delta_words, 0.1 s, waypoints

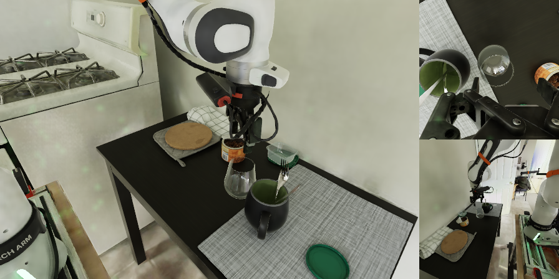R 80 347 519, 1 100 0, -30 0 96, 87. Camera 520, 0 54 84, 100 -1 0

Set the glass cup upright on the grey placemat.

R right 10 down 30 near 9 cw 18
